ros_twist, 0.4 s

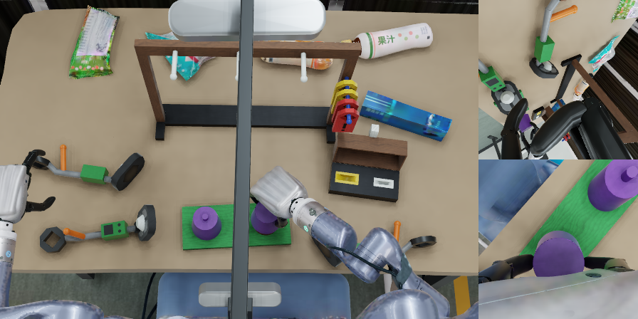R 293 -55 96, -18 20 -96, 73 68 0, 54, tips -13 85 139, -25 125 153, -27 73 96, -43 81 86, -57 79 69. L 331 388 176, 50 -64 -59, 83 15 54, 83, tips 27 69 141, 42 139 148, 37 72 86, 53 78 76, 67 77 62. Camera -72 0 1278, 38 0 -93, 1 -100 0

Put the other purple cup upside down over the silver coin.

right_twist: {linear: {x: 0.001, y: 0.000, z: -0.044}, angular: {x: 0.00, y: 0.00, z: 0.00}}
right_gripper: {position: 0.038}
right_thumb: {thumb_x: 0.000, thumb_y: 0.000, thumb_z: 0.000}
right_index: {index_x: 0.000, index_y: 0.000, index_z: 0.000}
right_middle: {middle_x: 0.000, middle_y: 0.000, middle_z: 0.000}
right_ring: {ring_x: 0.000, ring_y: 0.000, ring_z: 0.000}
right_little: {little_x: 0.000, little_y: 0.000, little_z: 0.000}
left_twist: {linear: {x: 0.000, y: 0.000, z: 0.000}, angular: {x: 0.00, y: 0.00, z: 0.00}}
left_gripper: {position: 0.087}
left_thumb: {thumb_x: 0.000, thumb_y: 0.000, thumb_z: 0.000}
left_index: {index_x: 0.000, index_y: 0.000, index_z: 0.000}
left_middle: {middle_x: 0.000, middle_y: 0.000, middle_z: 0.000}
left_ring: {ring_x: 0.000, ring_y: 0.000, ring_z: 0.000}
left_little: {little_x: 0.000, little_y: 0.000, little_z: 0.000}
